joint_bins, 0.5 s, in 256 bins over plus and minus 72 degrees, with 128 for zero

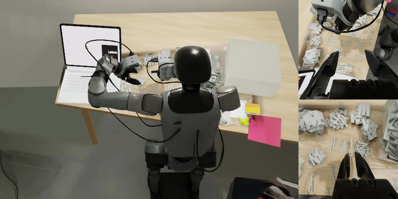R joints -56 7 40 26 79 38 -70, 334 69 39, 58 6 -81, 10 -100 -1, 12. L joints -37 95 -42 -3 -51 3 -67, 246 184 135, 10 -70 -71, -99 -17 2, 60. Camera -601 159 1236, 55 -2 -83, -3 -100 0

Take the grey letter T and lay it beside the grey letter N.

127 134 129 143 122 117 134 0 128 128 128 128 128 128 128 187
